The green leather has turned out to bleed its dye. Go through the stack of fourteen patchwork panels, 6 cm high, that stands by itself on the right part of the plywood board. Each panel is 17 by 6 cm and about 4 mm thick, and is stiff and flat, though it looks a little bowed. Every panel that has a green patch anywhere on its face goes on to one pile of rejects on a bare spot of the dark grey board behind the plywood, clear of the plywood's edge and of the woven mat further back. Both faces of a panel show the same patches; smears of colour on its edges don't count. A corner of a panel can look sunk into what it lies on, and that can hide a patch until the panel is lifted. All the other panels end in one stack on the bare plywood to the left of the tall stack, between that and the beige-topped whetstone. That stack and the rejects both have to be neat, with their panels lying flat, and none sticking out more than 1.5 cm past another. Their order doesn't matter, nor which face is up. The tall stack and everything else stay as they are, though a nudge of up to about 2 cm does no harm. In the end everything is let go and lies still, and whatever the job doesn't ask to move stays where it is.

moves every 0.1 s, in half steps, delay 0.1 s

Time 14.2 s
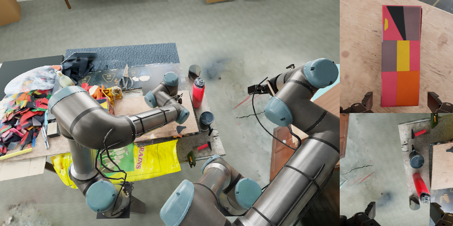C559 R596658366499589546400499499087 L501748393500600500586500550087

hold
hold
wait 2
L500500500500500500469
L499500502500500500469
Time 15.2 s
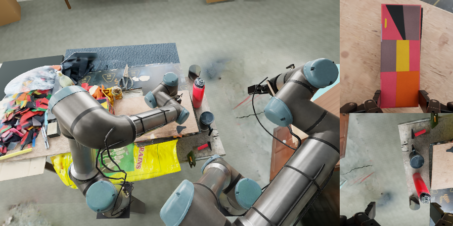C559 R596658366499589546400499499087 L501748393500600500587500550063

L502486501500500500493
L502474501500500500493
L503458499
L503442499
L501446498
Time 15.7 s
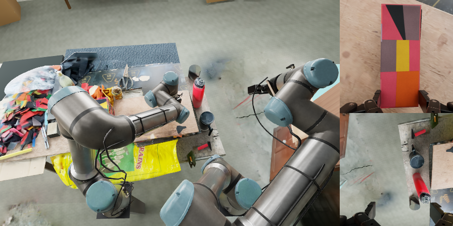C559 R596658366499589546400499499087 L501746393499600499587501550063

L501452498
L500466500
L502478501
L502486501
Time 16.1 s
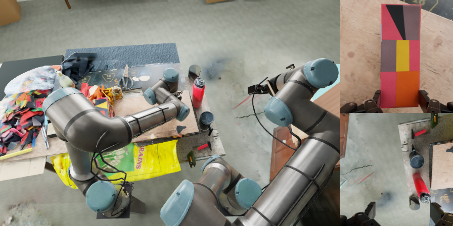C559 R596658366499589546400499499087 L501741393499600499586501550063

L502492501
L503494499
L501496498
hold
hold
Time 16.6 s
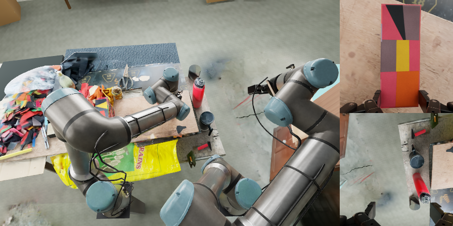C559 R596658366499589546400499499087 L501740393500600500586501550063

hold
hold
hold
L489488496500500500466
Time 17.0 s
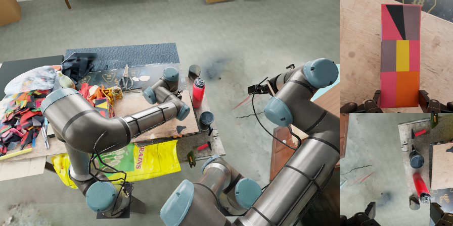C559 R596658366499589546400499499087 L501739393500600500587500550063

L477472495
L434452483
L393438472
L353426459500506500490
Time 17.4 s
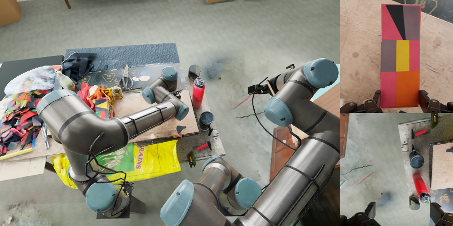C559 R596658366499589546400499499087 L496736392500600500587500550063

L325420450500510500490
L308418444500512500490
L298416441500514500490
L293416439500514500490
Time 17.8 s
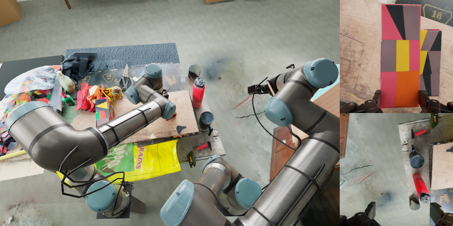C559 R596658366499589546400499499087 L476726386500600500589500547063

L289416438500516500490
L287422438500516500490
L285426437500516500490
L284434435500516500490
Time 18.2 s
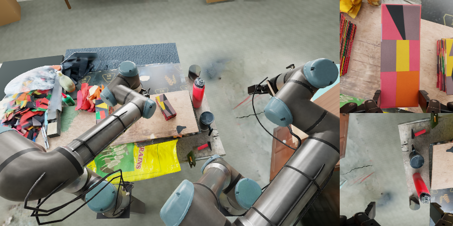C559 R596658366499589546400499499087 L451716379500600500591500541063

L282442434500516500490
L280452433500516500490
L278460433500516500490
L278472433500516500490
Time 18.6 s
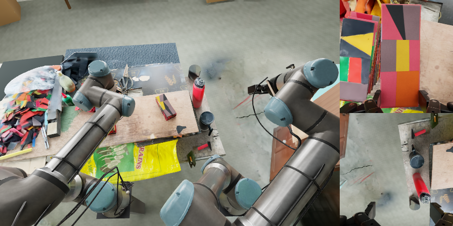C559 R596658366499589546400499499087 L424709372500600500594500534063

L276480432500516500490
L276500432500516500490
L279516431500516500490
L292556435500514500490
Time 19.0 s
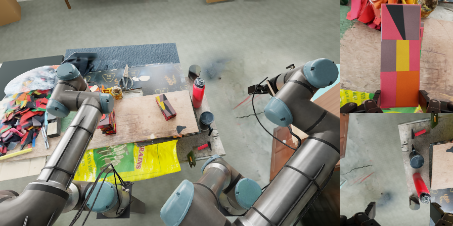C559 R596658366499589546400499499087 L398707364500600500596500528063

L305590439500514500490
L343636452500514500490
L378670461500516500490
L420698474500512500490
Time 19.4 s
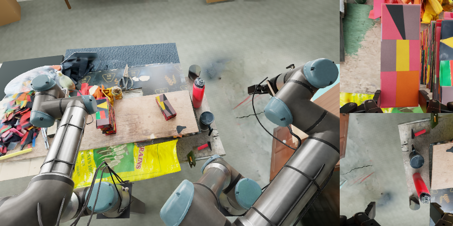C559 R596658366499589546400499499087 L376719357500600500598500522063

L451716482500510500490
L475710488
L488700492
L494664494
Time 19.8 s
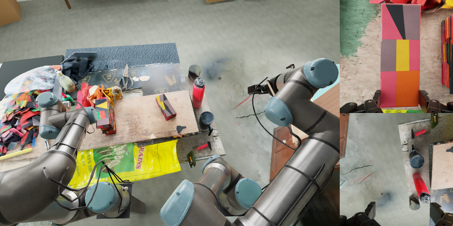C559 R596658366499589546400499499087 L370744356500600500598500518063

L497632495
L497594495
L499566497
L499542497
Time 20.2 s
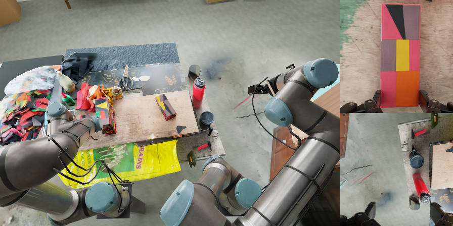C559 R596658366499589546400499499087 L370759355500600500598500517063

L498524499
L498514499
L498508499
L498504499
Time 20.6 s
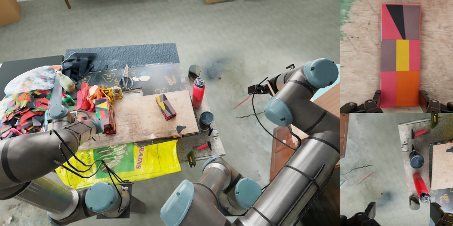C559 R596658366499589546400499499087 L370762355500600500598500517063

hold
hold
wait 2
L500498500500500500524
L500496500500500500524
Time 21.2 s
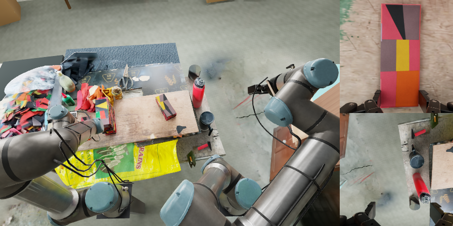C559 R596658366499589546400499499087 L370762355500600500598500518063

L500476500500500500524
L500458500500500500524
L499406502500498500524
L499362502500498500507
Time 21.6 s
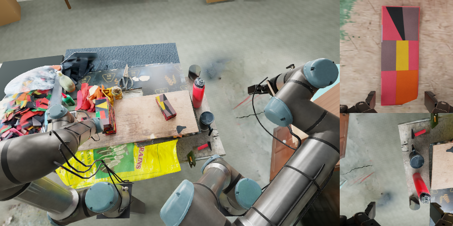C559 R596658366499589546400499499087 L370759355500600500598500518087

L502318501500494500500
L504288501500490500500
L525276506500488500500
L547272511500486500500
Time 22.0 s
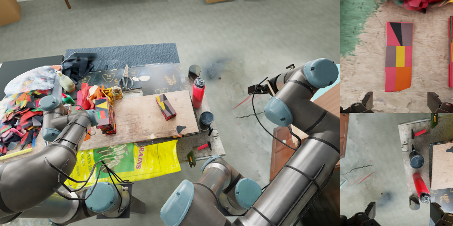C559 R596658366499589546400499499087 L370737356500600500598500521087

L595298524500486500500
L636326535500484500500
L674374546500484500500
L701414554500484500500
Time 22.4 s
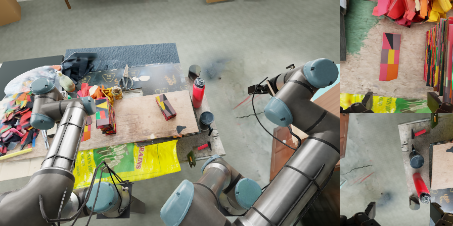C559 R596658366499589546400499499087 L382714359500600500596500527087

L719452558500484500500
L728478561500484500500
L732500562500484500500
L734516563500484500500
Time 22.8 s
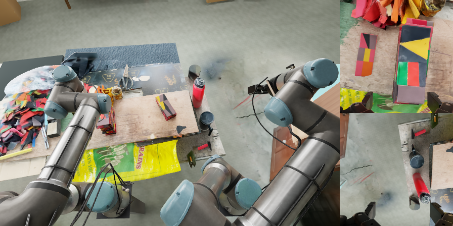C559 R596658366499589546400499499087 L407709367500600499594500533087

L733532565500484500500
L733544565500484500500
L732556564500484500500
L730566563500484500500
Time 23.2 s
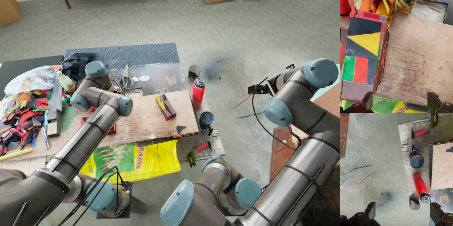C559 R596658366499589546400499499087 L435713375500600499592500540087

L726574560502484501500
L725582560502484501500
L725586560502484501500
L722588561500484500500
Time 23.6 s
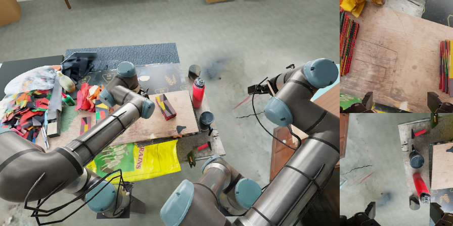C559 R596658366499589546400499499087 L462721382500600500589500546087

L720592560500488500500
L718594560500492500500
L686594549
L653596541
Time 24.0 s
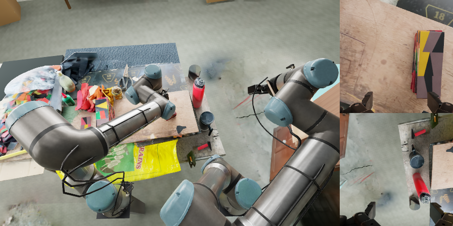C559 R596658366499589546400499499087 L487732390500600500587500550087

L605584525
L568572516
L539554508
L522540505
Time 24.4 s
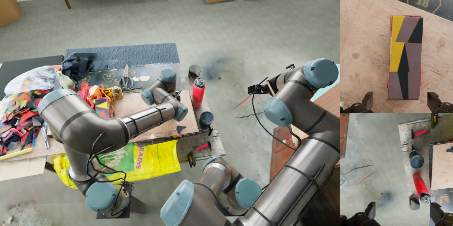C559 R596658366499589546400499499087 L499742393500600500586500550087

L512526502
L508516501
L504510499
L503506499
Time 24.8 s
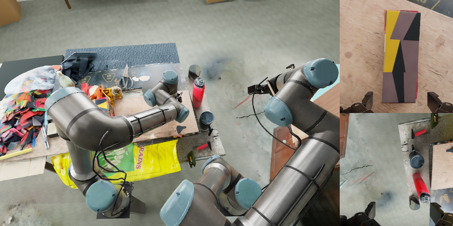C559 R596658366499589546400499499087 L500745393500600500586500550087

L503504499
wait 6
L498510499500504500500
L498522499500506500500
L498526499500508500500
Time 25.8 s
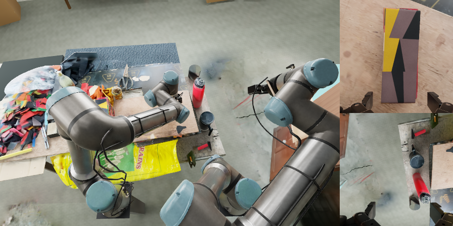C559 R596658366499589546400499499087 L501746393500600500587500550087

L498526499500506500500
L498520499
L498514499
L498508499
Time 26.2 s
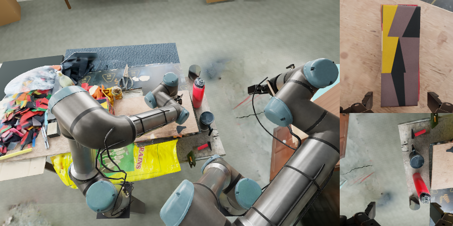C559 R596658366499589546400499499087 L501749393500600500588500548087

L500504500
hold
hold
hold
L499500502500502500469
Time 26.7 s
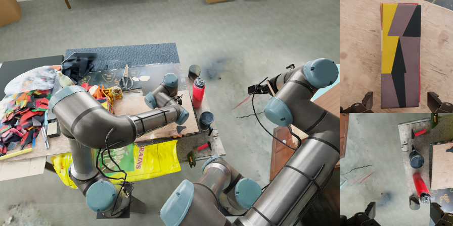C559 R596658366499589546400499499087 L501749393500600500588500547087

L499500502500502500469
L499500502500502500469
hold
L499498502500500500479
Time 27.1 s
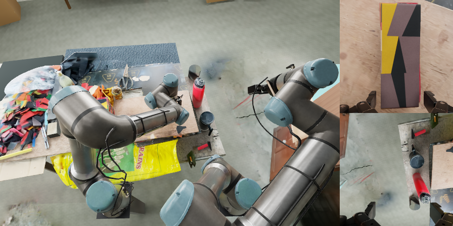C559 R596658366499589546400499499087 L501750393500600500589500546062

L500498500500500500495
L500486500500498500495
L498476499500498500495
L500458500
L500442500
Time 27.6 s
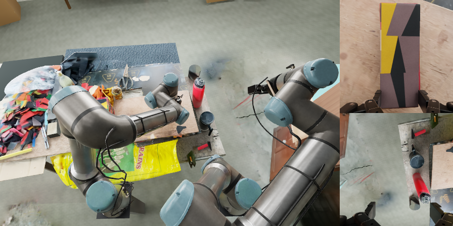C559 R596658366499589546400499499087 L501747393500600499588501547062

L500446500
L500454500
L500468500
L500480500
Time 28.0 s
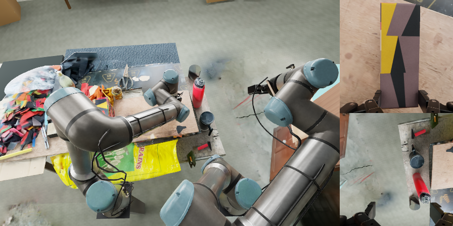C559 R596658366499589546400499499087 L501742393500600499588501547062

L500488500
L500492500
L500496500
hold
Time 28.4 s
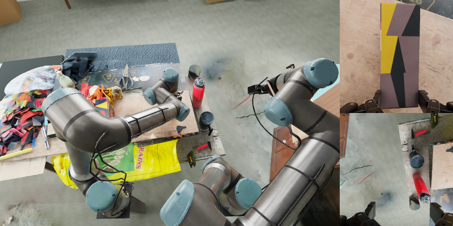C559 R596658366499589546400499499087 L501741393500600500588500547062

hold
hold
hold
L487486496500500500467
L473470491
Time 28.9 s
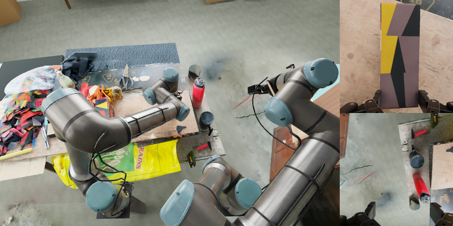C559 R596658366499589546400499499087 L501740393500600500588500547062

L427450479
L383434464500504500490
L341424453500506500490
L312416444500510500490
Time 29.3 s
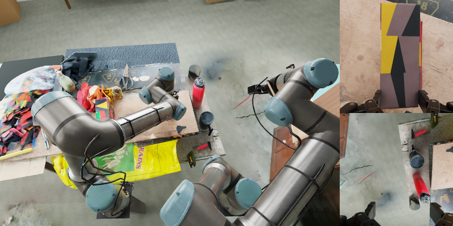C559 R596658366499589546400499499087 L491734391500600500588500547062

L295414438500512500490
L287412436500514500490
L282414432500516500490
L280416431499516502490
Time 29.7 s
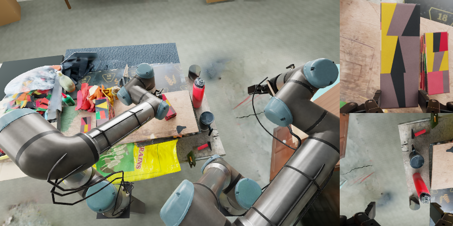C559 R596658366499589546400499499087 L467723384500600500591500542062

L277422430499516502490
L275428430499516502490
L271438428499516502490
L269446428498516499490
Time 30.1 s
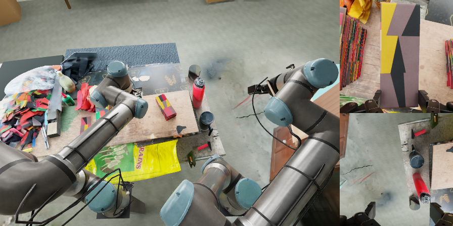C559 R596658366499589546400499499087 L440713376500600500593500536062

L267458427498516499490
L265468426498516499490
L267482427500516500490
L265496426500516500490
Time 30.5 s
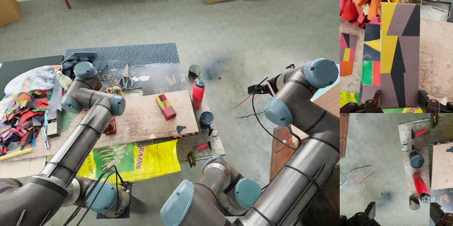C559 R596658366499589546400499499087 L412708368500600500595500530062

L272526426500516500490
L277554428500514500490
L308604438500514500490
L336646447498514499490
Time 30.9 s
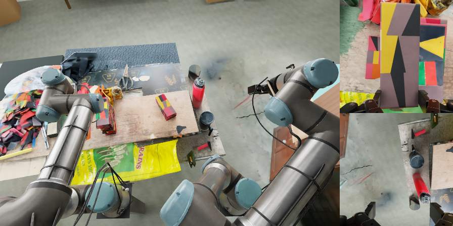C559 R596658366499589546400499499087 L384712360500600500597500524062

L386686461498514499490
L425714472498512499490
L459720483500508500490
L479718487
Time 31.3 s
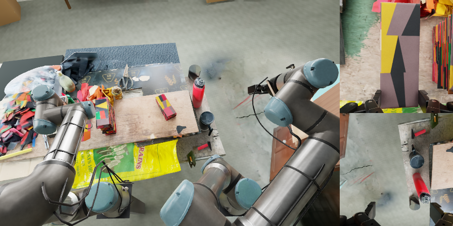C559 R596658366499589546400499499087 L371734356500600500598500519062

L492682491
L496648492
L500606494
L500576494
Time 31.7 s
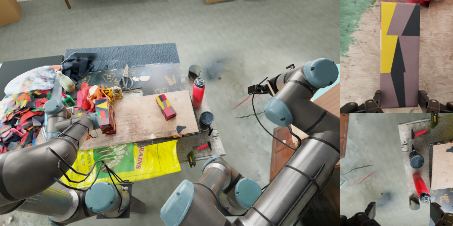C559 R596658366499589546400499499087 L370755356500600501598500518062

L501548496
L501530496
L501516498
L501510498
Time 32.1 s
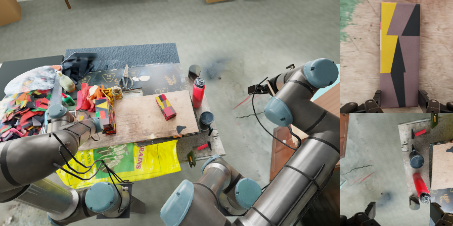C559 R596658366499589546400499499087 L370760355500600501598500518062

L501506498
L501504498
hold
hold
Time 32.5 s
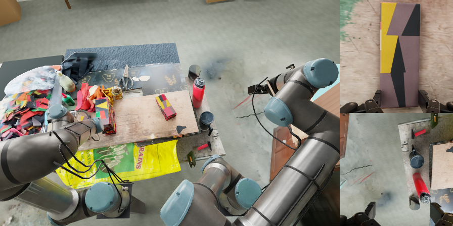C559 R596658366499589546400499499087 L370761355500600500598500518062

hold
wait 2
L500498500500500500525
L500496500500500500525
L500476500500500500525
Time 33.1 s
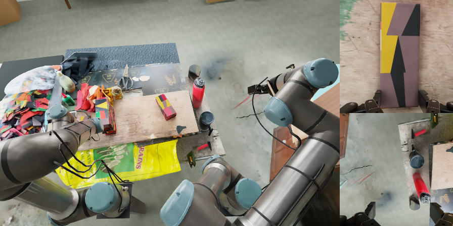C559 R596658366499589546400499499087 L370761355500600500598500518062

L500458500500500500525
L499404502500500500524
L499360502500498500508
L501316503500494500500
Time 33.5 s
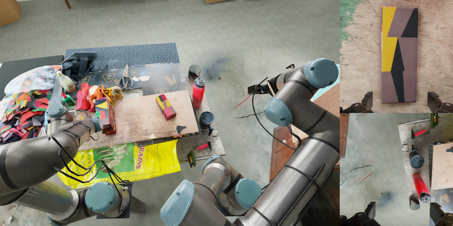C559 R596658366499589546400499499087 L370754355500600500598500518087

L503286503500490500500
L527272509500488500500
L548268513500486500500
L595294524500486500500
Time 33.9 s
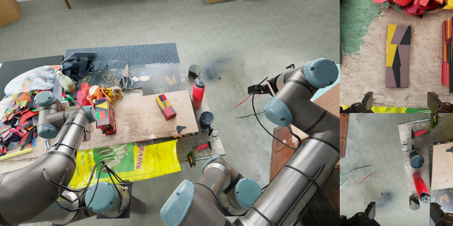C559 R596658366499589546400499499087 L371729356500600499598500522087

L636320535502484501500
L674368548502484501500
L700408556502484501500
L718448560500484500500
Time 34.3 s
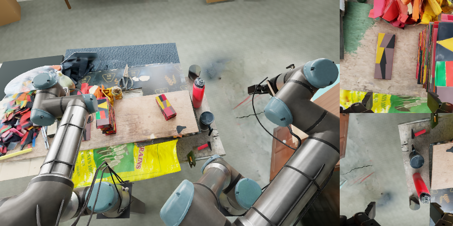C559 R596658366499589546400499499087 L388710361500600500596500528087

L728476563500484500500
L732500564500484500500
L735518565500484500500
L735534565500484500500
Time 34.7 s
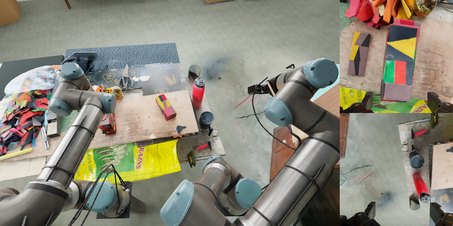C559 R596658366499589546400499499087 L414707368500600499594500535087

L733546565502484501500
L732560564502484501500
L728570563502486501500
L726582562502486501500
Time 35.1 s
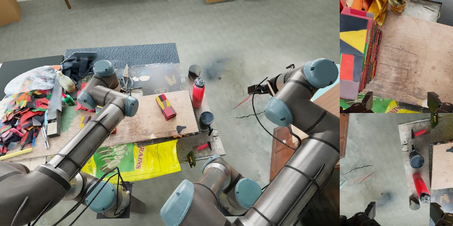C559 R596658366499589546400499499087 L442713376500600499591500541087

L723588564500486500500
L721594563500486500500
L719596562500486500500
L720598560500488500500
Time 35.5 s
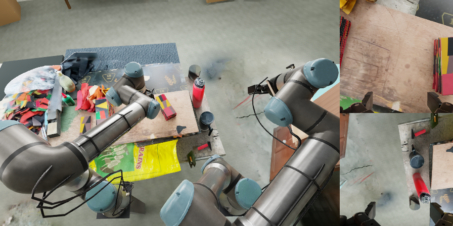C559 R596658366499589546400499499087 L468724384500600499589501546087

L718600560500492500500
L686600549
L653600541
L605586527
